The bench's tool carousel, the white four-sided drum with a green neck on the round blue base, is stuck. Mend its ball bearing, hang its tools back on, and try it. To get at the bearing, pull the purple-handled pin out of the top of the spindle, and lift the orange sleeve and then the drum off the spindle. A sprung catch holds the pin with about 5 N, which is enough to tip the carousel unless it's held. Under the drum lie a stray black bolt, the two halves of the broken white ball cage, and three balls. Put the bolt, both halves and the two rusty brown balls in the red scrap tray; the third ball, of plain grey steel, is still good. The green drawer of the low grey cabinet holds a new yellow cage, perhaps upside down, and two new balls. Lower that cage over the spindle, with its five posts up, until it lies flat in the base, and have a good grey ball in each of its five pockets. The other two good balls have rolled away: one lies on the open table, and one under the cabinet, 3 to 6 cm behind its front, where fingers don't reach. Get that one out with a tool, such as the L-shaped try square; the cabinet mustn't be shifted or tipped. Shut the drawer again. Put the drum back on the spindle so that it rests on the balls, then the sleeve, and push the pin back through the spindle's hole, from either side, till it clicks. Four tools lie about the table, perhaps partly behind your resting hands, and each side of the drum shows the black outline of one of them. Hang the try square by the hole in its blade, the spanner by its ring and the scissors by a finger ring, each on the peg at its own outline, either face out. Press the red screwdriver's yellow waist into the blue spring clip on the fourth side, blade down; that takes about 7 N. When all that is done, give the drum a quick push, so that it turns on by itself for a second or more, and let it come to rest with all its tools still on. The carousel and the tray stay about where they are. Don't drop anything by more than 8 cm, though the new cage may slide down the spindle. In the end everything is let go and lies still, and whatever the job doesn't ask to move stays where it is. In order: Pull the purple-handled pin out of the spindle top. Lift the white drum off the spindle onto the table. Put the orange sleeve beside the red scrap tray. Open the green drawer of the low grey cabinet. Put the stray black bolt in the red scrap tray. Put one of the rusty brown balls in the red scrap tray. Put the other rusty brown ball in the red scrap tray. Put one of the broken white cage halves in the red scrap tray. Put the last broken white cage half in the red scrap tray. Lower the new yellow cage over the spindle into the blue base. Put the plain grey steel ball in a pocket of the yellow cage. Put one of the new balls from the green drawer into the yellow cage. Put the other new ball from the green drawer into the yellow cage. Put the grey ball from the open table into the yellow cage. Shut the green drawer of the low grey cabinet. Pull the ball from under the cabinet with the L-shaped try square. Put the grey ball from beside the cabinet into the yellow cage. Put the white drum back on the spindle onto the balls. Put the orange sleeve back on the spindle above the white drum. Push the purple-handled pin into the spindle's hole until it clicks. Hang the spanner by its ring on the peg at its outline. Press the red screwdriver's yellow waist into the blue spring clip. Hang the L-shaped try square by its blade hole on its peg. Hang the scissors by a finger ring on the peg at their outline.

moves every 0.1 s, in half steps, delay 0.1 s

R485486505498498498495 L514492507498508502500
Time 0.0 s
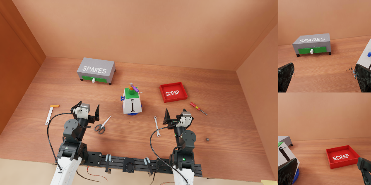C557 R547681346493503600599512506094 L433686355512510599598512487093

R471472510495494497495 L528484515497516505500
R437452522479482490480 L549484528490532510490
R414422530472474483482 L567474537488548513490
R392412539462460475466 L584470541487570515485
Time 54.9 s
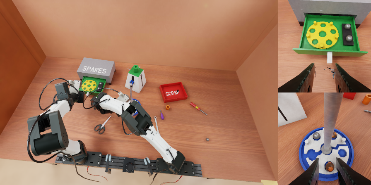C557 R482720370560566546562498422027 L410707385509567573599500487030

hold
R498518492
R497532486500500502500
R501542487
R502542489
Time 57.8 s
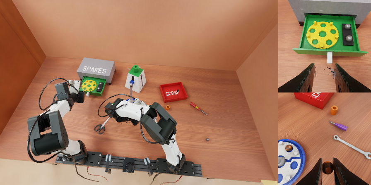C557 R508709351559571538562491422017 L410707385509567573599500487030

R615482510433460531490
R616488526431442539490
R610496548442418543490
R599502561457398548490
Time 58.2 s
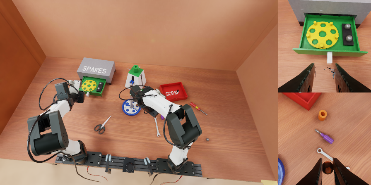C557 R530707356542589519571482432017 L410707385509567573599500487030

R585518574479380543490
R577528584496372540490
R576516607519372523490
R574506625537378509490
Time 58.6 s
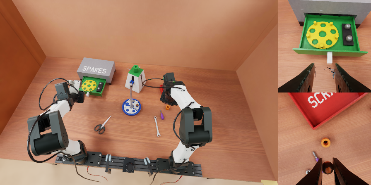C557 R549709373512596525595496469017 L410707385509567573599500487030

R572508628529406502490
R574506627520434500490
R569514620515458501490
R566520607511474502490
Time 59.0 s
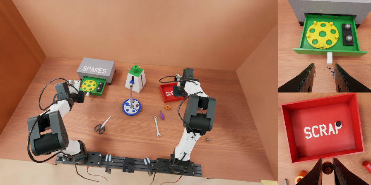C557 R566716394498593537600499507017 L410707385509567573599500487030

R538538565507482503490
R516556529503488503490
R500554510503492503490
R497550505505494503490
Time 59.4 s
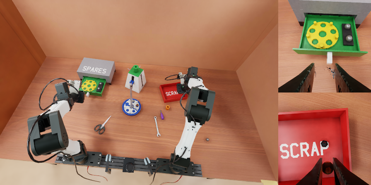C557 R573725404497593537599498514017 L410707385509567573599500487030

R495532495503496505490
R494518489499496506490
R494504491499496506490
R494498493501496506490
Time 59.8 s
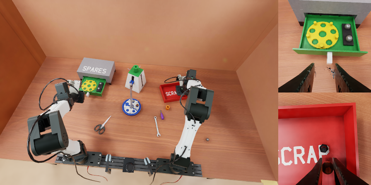C557 R573731405496593538599498515017 L410707385509567573599500487030

R497498495501498506490
R497498495
R497498495
R497498495
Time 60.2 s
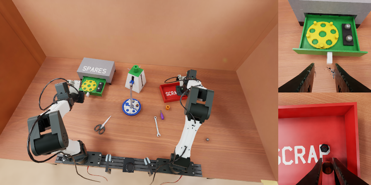C557 R573731404495592538599499516017 L410707385509567573599500487030

R498496498
R500492500
R501492504
R500492502
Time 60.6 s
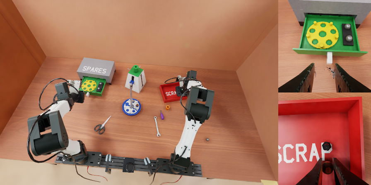C557 R572732404493593537599501516017 L410707385509567573599500487030

R501490504
R501492504
R501492504
R501490504
R500492502
R500492502
R500492502
R500492502
R500494502
R500496502
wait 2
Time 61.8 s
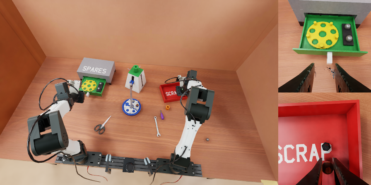C557 R573731404493592538599500516017 L410707385509567573599500487030

hold
R500498500500500498515
R502500500500500498515
R500500500500500498511
hold
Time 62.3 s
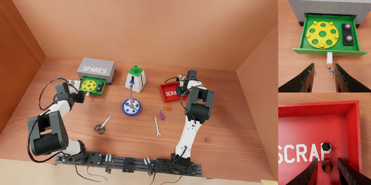C557 R573731404494592538599500516030 L410707385509567573599500487030

hold
hold
R504458511508500498500
R507416525514500497500
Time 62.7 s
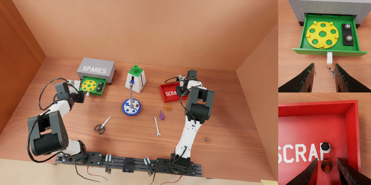C557 R573730404494592538599500516030 L410707385509567573599500487030

R501390522514498497500
R495380524514498497500
R467412497511496496500
R437448475509496496500
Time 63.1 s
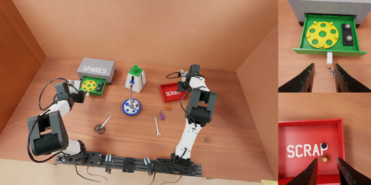C557 R573713405496590544599497516030 L410707385509567573599500487030

R390476454512492497500
R364492445516490499500
R353500441523490501500
R352502439528490504500
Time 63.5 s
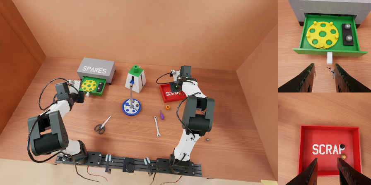C557 R551707398494583556596490525030 L410707385509567573599500487030

R356506439528490508500
R358514436527492513500
R360520436525492519500
R362526435521492522500
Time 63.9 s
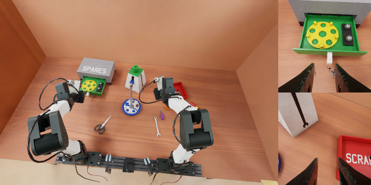C557 R527705391484568571594489533030 L410707385509567573599500487030

R368544436513492522500
R372558437507494521500
R404572451501498516500
R434590461494502511500
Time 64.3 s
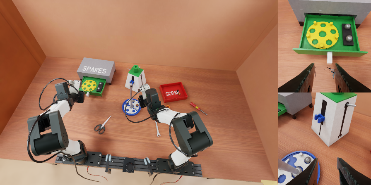C557 R502706382467552579591495541030 L410707385509567573599500487030

R477598476489506504500
R497592484488506501500
R506572491487506499500
R506554489489504496500
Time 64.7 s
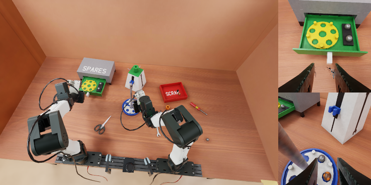C557 R496715379465550579591499541030 L410707385509567573599500487030

R502538491491502498500
R502534491491502498500
R502536491491502496500
R502536491491502496500
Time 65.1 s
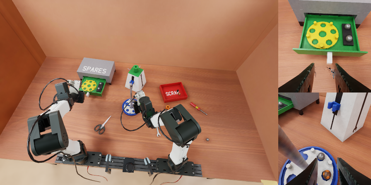C557 R496716379466551579591499540030 L410707385509567573599500487030

R502530491493502497500
R501518494
R500508498
hold
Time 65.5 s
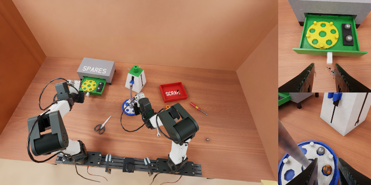C557 R497720378467554578592499540030 L410707385509567573599500487030

hold
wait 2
R499514504
R499530506
R501542504
